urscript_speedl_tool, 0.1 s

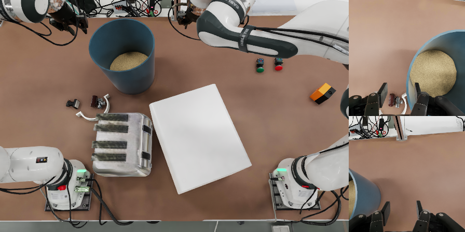R 66 654 629, -6 93 37, 100 7 0, 51. L -411 694 643, 5 98 19, 100 -6 7, 51. Camera 1047, -1 94 35, 100 1 0

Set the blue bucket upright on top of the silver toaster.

speedl(in_tool([-0.047, -0.235, 0.132, 0.08, 0.13, 0.00]), a=5) # right
rq_move(108) # right
speedl(in_tool([-0.019, 0.009, 0.062, -0.03, 0.09, 0.00]), a=5) # left
rq_move(108) # left
